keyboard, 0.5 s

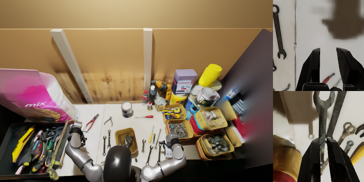R 248 973 258, -1 100 -2, -100 -1 1, 9. L -389 920 268, 3 98 -18, -99 1 -15, 21. Camera 1051, 2 75 66, 100 -2 0

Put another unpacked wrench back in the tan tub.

R> a51 r26 w9 e1 x9 L> x1
